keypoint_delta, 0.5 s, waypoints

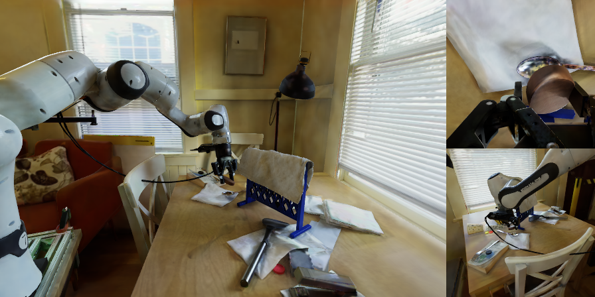R 21 354 938, 14 96 -23, 75 5 66, 55. Camera 430, 0 21 98, 100 -1 0

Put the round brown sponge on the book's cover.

R436473571498512581440504525
